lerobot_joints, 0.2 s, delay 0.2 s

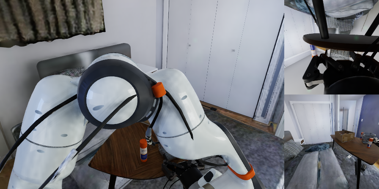R joints -25 23 -24 -137 83 76 -160, 452 -113 32, 58 81 0, -81 58 0, 88. Camera -59 -337 570, 72 52 -45, 58 -82 -2
{"j1.pos": -25.3, "j2.pos": 22.9, "j3.pos": -23.9, "j4.pos": -136.6, "j5.pos": 83.2, "j6.pos": 75.7, "j7.pos": -159.5, "grip.pos": 100}

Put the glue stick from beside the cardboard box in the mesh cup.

{"j1.pos": -26.0, "j2.pos": 13.6, "j3.pos": -30.1, "j4.pos": -137.9, "j5.pos": 74.2, "j6.pos": 79.2, "j7.pos": -151.6, "grip.pos": 100}
